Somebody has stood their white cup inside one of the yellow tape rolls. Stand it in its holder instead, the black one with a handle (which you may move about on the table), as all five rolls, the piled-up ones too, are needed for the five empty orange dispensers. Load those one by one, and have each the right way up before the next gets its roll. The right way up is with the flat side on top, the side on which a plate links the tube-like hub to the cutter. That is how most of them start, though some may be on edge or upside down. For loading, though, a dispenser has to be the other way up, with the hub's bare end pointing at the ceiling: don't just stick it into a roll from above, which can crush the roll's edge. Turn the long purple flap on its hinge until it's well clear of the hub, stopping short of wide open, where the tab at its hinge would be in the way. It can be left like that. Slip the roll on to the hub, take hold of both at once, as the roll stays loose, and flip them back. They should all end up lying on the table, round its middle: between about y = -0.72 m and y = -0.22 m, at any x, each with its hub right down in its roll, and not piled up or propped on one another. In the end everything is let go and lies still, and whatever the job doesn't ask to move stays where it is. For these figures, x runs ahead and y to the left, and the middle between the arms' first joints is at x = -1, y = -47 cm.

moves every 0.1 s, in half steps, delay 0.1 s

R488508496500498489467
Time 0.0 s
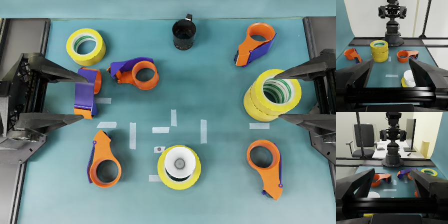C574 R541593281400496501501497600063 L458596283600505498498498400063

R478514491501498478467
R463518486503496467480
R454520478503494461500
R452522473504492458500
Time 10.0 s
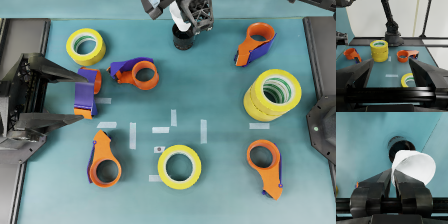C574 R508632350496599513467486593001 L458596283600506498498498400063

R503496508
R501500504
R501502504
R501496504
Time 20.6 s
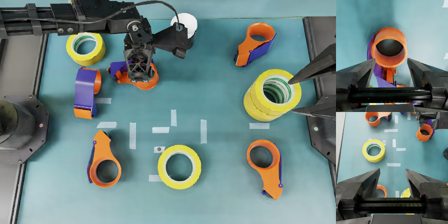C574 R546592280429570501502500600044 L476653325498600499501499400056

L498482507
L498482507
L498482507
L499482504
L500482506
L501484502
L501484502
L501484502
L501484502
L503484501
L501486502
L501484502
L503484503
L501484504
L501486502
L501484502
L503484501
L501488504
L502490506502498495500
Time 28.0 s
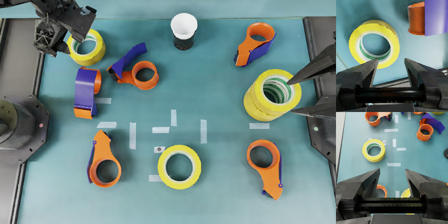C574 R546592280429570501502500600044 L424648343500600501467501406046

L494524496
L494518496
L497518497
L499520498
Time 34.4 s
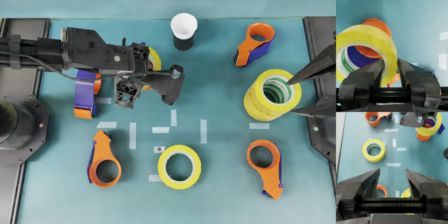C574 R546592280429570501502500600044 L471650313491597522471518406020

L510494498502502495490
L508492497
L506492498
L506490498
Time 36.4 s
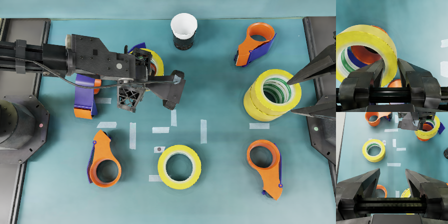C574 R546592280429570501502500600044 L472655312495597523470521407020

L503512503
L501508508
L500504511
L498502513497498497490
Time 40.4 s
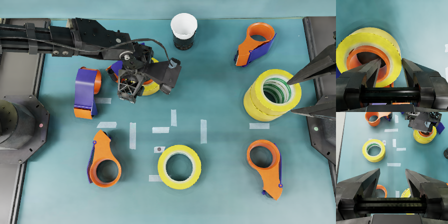C574 R546592280429570501502500600044 L473663316502600500467501406031

L491514499499500504476
L490516497499500504476
L491514499499500504476
L493498498
L493478498
L500454487502502493490
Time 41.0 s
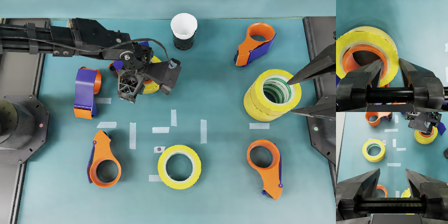C574 R546592280429570501502500600044 L472663316500600499467499406026

L516430479504506477490
L520436480506506475490
L520452467507510472490
L523460458507512466490
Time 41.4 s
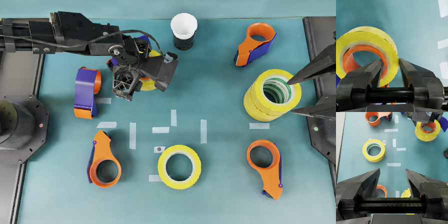C574 R546592280429570501502500600044 L475652314513599502465507406026

L529458451508514459490
L531458450508514457490
R494502506505498507506 L531460450508514457490
R488504513509496514506 L531460450508514457490
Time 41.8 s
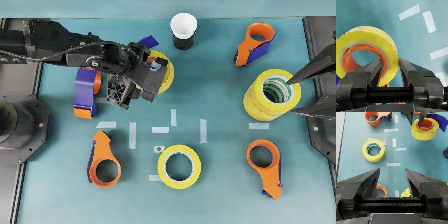C574 R546592280429570501501500600045 L479646307535594505462519409026

R477510523519496523500 L532458452508512457490
R471514532525496529500 L531456450507512455490
R467512533531494531500 L529454451507512455490
R465512534532492531500 L529452451505512456490
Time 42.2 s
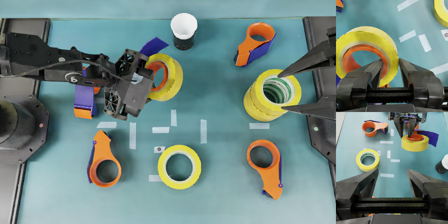C574 R541592283419558505498488599049 L484638300558581506463533413026

R467508531534492530500 L529450451505512456490
R468508529534494530500 L529448451505512456490
R468506522534492528500 L527446452505510454490
R465506521535490528500 L527446452503508454490
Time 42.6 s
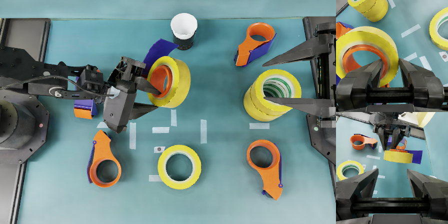C574 R535592288409539511497468595049 L489630292578563504467545417026

R464510519537490525500 L525444453503508454490
R466510517534492524500 L525444451503510454490
R465512508534490524500 L522442449505510454490
R462512505536488523500 L521442448504510452490
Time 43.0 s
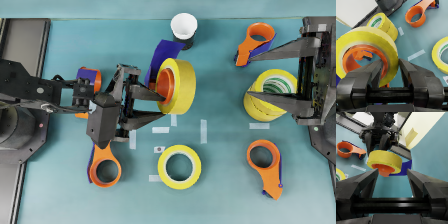C574 R529592290403521511498447584049 L494620285592540501477554419026

R458514502536488523500 L521446448502508453490
R458514500533488520500 L521456452503506456490
R473512501522492513500 L513476466502504471490
R474512503512494509500 L509498473501502480490
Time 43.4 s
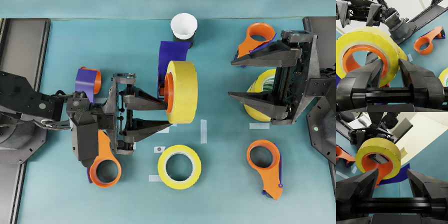C574 R521593289400505506500429571049 L497609278599514498490560420026

R474512503508496505500 L508512480502502487490
R474510503508498505500 L505516479502502487490
R476500504506498506500 L503514480502502489490
R480496503505498507500 L501514480501504491490
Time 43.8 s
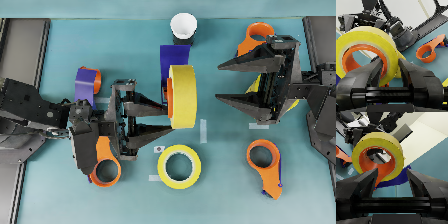C574 R517596289400502503500425566049 L498609275600504498496560420026

R485496505502500506500 L501512485502504493490
R486494507 L502518487
R486494507 L500522487
R484492508 L500526487
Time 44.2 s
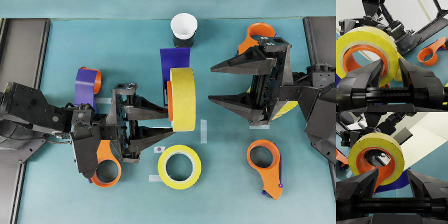C574 R514596289400500501500423564049 L499610275600500498498562421026

R488494507 L498522490
R493492505 L498516488
R497494503 L498512490
R499492503 L498510490
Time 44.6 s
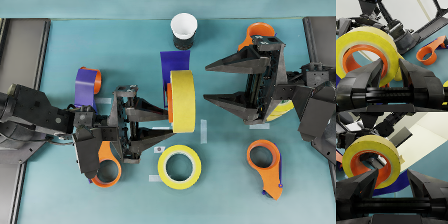C574 R512596289400500502501424564049 L499612274600500498498562421025

R501494502 L498508490
R501492502 L498510490
R501492502 L498510490
R501494502 L498510490
R501494502 L498510490
R501494502 L498510490
R501494502 L498510490
R501494502 L499508492
R501492502 L500504494
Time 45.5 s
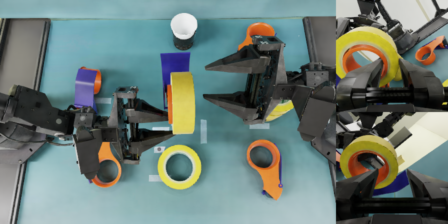C574 R512596289400500502501424564049 L499613274600500497498562421025

R501494502
R501496502
R501494504
R501492502
R501494502
R501496502
R501492502
R490504502508498504500
R477514502515496505500
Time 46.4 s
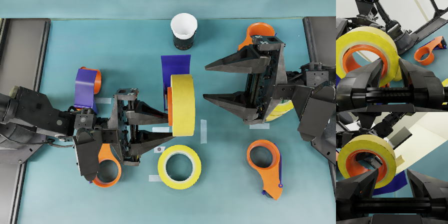C574 R511596289400500502501423564049 L499613273600500497497562421025

R465508504512498504500
R458498507
R458494509
R462492505
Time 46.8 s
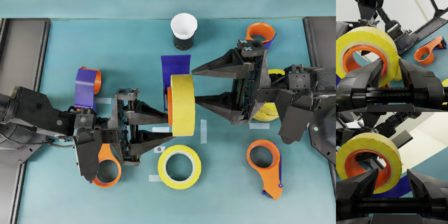C574 R505599289400499500500419559049 L499613273600500497497562421025

R468490501
R474492499
R487492498499500503460
R495490498499500503460
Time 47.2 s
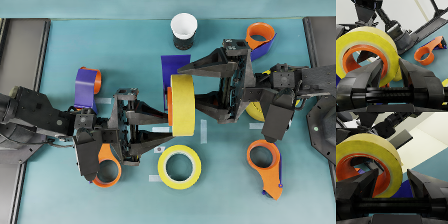C574 R500599290400499500501419559043 L499613273600500497497562421025

R499490498499498503464
R500490500499500503471 L501500502501498502475
R500490500499500503471 L501500502501498502475
R501490502499500504471 L501500502498500501475
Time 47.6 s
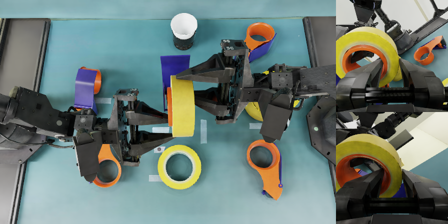C574 R499599290400500500500419559029 L498613273600501497497562422027

R500490500 L501498502498500501523
R500488500 L501498502498500501523
R503488501501500502474 L501498502498500501517
R503484501499500504475 L501496502
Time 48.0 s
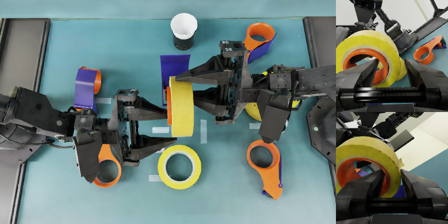C574 R499600289400500500500419559026 L498614273600501497497562421047

R503484503499502504475
R503480503
R503482503
R513482502 L480498503
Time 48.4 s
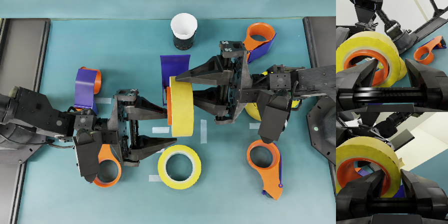C574 R499600289400500500500419558026 L498613273600501496497562421048

R523482500 L461498504
R533494492490500495490 L439488501497502499508
R536504487479502484490 L427478499496506499508
R529506485479502484490 L442480498496508499500
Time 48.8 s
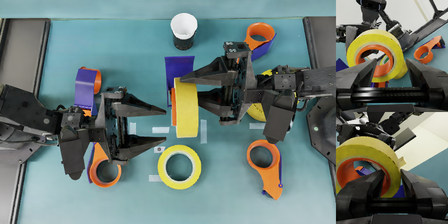C574 R502601289400504500497421561026 L491611273600499496497561421053

R522510479481502483490 L442478500496510501500
R517514481479502484490 L439472503494512502500
R515514482479502482490 L436466506494512502500
R512514481479504482490 L433472514499508504500
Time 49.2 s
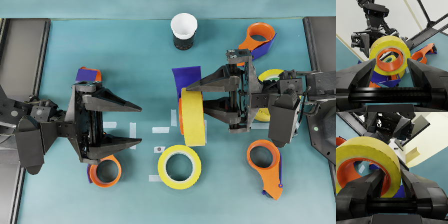C574 R505606286402518500487429569026 L480603272599497489492557418055

R512510481481504482490 L430478519504504505500
R509506478479504484490 L429480521504504505500
R505492485487504492490 L453492517504502505500
R505494485486504490490 L454502525507494508500
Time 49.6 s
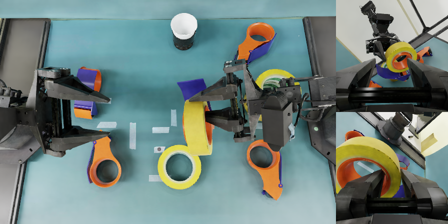C574 R507614283406533500479440577026 L467595275599496484489556418055

R504498482483504487490 L445504531508490510500
R506500481481506483490 L438500535507488508500
R508508474481506477490 L442498545509484507500
R510518469477508472490 L446494549511480507500
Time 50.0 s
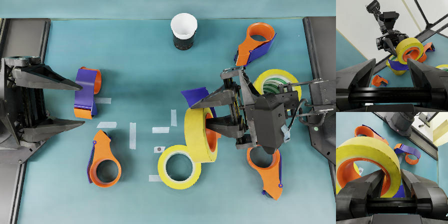C574 R508617280410544499475450583026 L457592279599497488492558419055

R510524464476510468490 L467492538509484507500
R510528462477510466490 L489490521508490505500
R512530462479510465490 L502496512506496504500
R514528461479512465490 L507496508
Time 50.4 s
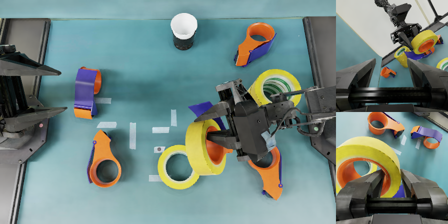C574 R511626274424565497470469590026 L451589284600499496498561421055

R515528460480514463490 L506498506
R515528459482514462490 L506500506
R516528456486514462490 L508500505
R516524456488514462490 L508502505
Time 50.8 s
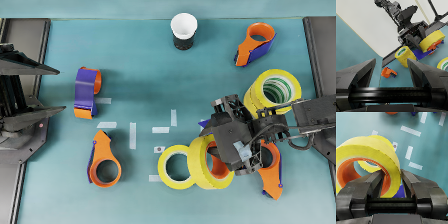C574 R514633268440580495471484594026 L451589284600499496498562421055

R516524456490514461490 L508500505
R518524455490514461490 L508500505
R520524455495514462490 L508500505
R520524455496514461490 L508502505
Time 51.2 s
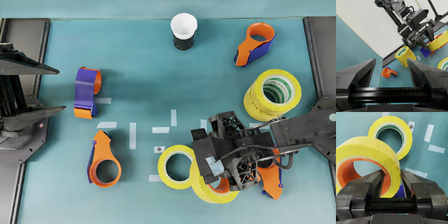C574 R518642260466594495478497597026 L451589284600499496497562421055

R522522454498514460490 L508502505
R522522454500514460490 L508502505
R522526454503512461490 L508502505
R523528451503512461490 L508502505
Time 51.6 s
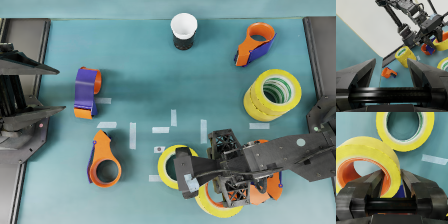C574 R523649252492600498486501599026 L451589284600499496497562421055

R516534462504510469490 L508502505
R512534474503508480490 L508502505
R506528481502504489490 L508502505
R503518486500504494490 L508502505
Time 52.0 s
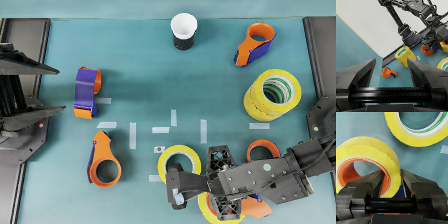C574 R525658247509600501491500600026 L451589284600499496497562421055

R501512491 L508502505
R500508494 L508502505
R498504494 L508502505
R501504496 L508504505
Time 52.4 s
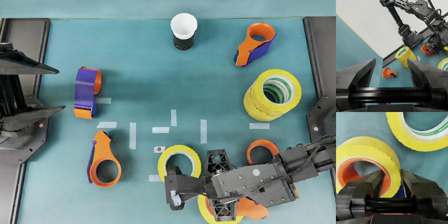C574 R525662246511599501492500600026 L451589284600499496498562421055

R503504497 L506504504
R506500498 L503502503
R506500500
R506502500
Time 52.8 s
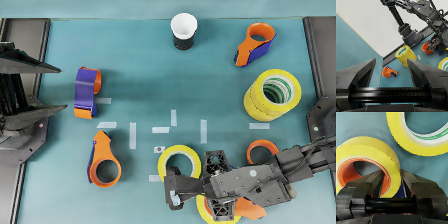C574 R525664246510599501492500600026 L451589285600499496498562421055

R506498500500500500519
R506498500500500500519
R506498500500500500516
R506494500
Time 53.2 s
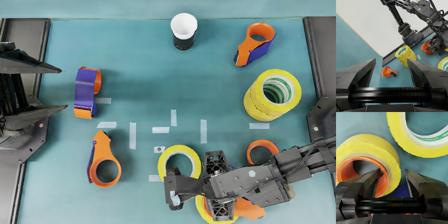C574 R525665246510599501492500600043 L451589285600500496497562421055

R508492499
R508492499
R508492499
R509492501
R507492502
R504492501
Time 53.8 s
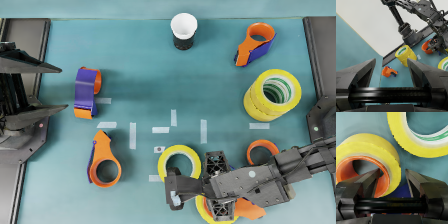C574 R525665246511599501492500600044 L451589285600500497497562421055

R503490501
R504490499
R503490501
R503490501
R503490501
R503490501
R503490501
R502490499
R501492497
R502494499
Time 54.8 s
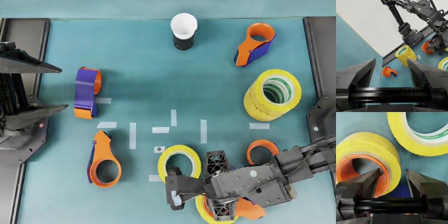C574 R526665246511599501492500600044 L451589285600500497497562421055

R500496500
R500496500
R500496500
R500496500
R500496500
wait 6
R500482500
R500464500
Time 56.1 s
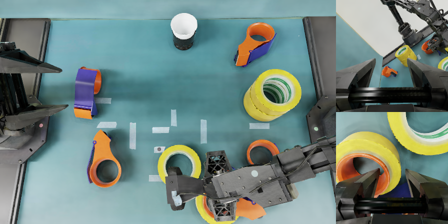C574 R526664246511599501492500600044 L451589285600500497497562421055

R503432509498496501500
R502410518496492501500
R514408546494482502486
R528416571491474503486
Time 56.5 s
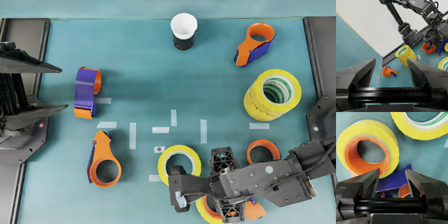C574 R528653247511599500487501599041 L451589285600500497497562421055

R540446581492472501492
R548474579492474496500
R550492569492474495500
R555506563492474495500
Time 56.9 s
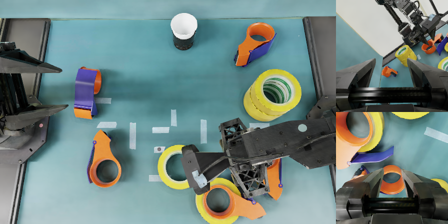C574 R536643261511599497468506594030 L451589285600500497497562421055

R552514556491474493500
R545520548493478492500
R531516531496486495500
R525522521496492495500
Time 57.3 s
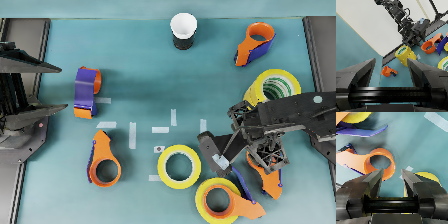C574 R544644270515599495455511589030 L451589285600500497497562421055

R518526515497492497500
R516528515496494495500
R513526512496496495500
R512522510499496496500
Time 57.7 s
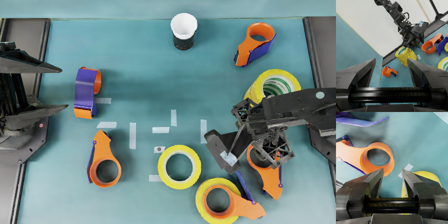C574 R547647271516599494452513587030 L451589285600500497497562421055

R507518508
R506520506
R504522505
R504524505
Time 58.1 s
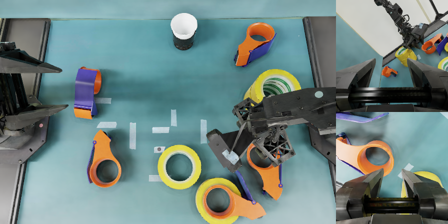C574 R549649272516599494451513586030 L451589285600500497497562421055

R503522503
R503518503
R501514504
R503514503
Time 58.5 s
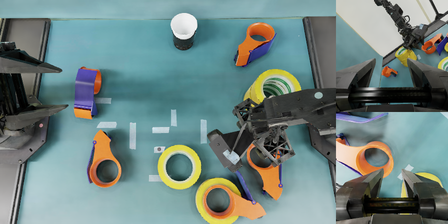C574 R549650272515599494451513586030 L451589285600500497497562421055

R503514503
R503514503
R501514504
R501514504
R501510504
R501508502
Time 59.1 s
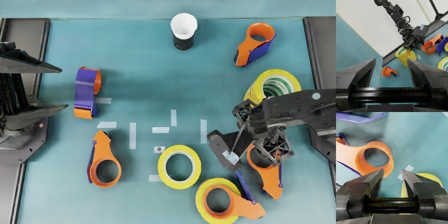C574 R549651272516599494450513586030 L451589285600500497497562421055

R501506502
R501504502
R501504502
R501504502
R501504502
R501504502
R501504502
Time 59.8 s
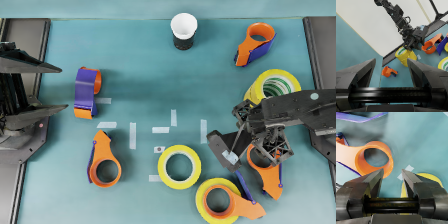C574 R549652272517598494450514586030 L451589285600500497497562421055

hold
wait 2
R507524495499498498500
R514548493499494498500
R516558492
